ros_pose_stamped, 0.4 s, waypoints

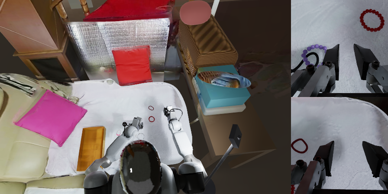R 667 -264 128, 86 1 -50, 1 -100 0, 44. L 565 -7 78, 61 -28 -74, -43 -90 -1, 24. Camera -90 -20 1433, 57 -3 -82, -10 -99 -3
right_pose: {position: {x: 0.6667, y: -0.2639, z: 0.1284}, orientation: {x: -0.867, y: -0.005, z: -0.499, w: 0.005}}
right_gripper: {position: 0.0439}
left_pose: {position: {x: 0.5645, y: -0.0075, z: 0.0784}, orientation: {x: 0.909, y: -0.207, z: 0.354, w: 0.075}}
left_gripper: {position: 0.0236}

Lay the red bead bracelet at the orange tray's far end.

right_pose: {position: {x: 0.6621, y: -0.2673, z: 0.1277}, orientation: {x: -0.865, y: 0.001, z: -0.502, w: 0.000}}
right_gripper: {position: 0.0441}
left_pose: {position: {x: 0.6162, y: -0.0696, z: 0.0522}, orientation: {x: 0.912, y: -0.257, z: 0.308, w: 0.081}}
